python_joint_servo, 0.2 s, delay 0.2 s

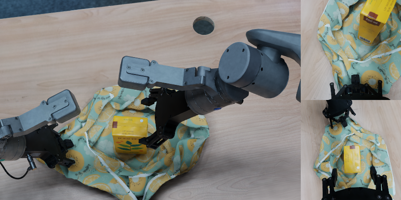R joints 64 30 -88 -88 49 39 25, 421 66 140, 10 57 -81, 99 -16 0, 68. L joints -23 45 39 -76 -6 17 -58, 427 228 41, 19 -54 -82, -94 -34 0, 0. Camera 113 99 941, 40 -5 -92, -12 -99 0
right.servo_j([1.121, 0.527, -1.530, -1.539, 0.848, 0.679, 0.429])
right.gripper.move(0.068)
left.servo_j([-0.408, 0.790, 0.674, -1.329, -0.100, 0.288, -1.017])
left.gripper.move(0.000)

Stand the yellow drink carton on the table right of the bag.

right.servo_j([1.085, 0.456, -1.546, -1.456, 0.833, 0.648, 0.409])
right.gripper.move(0.064)
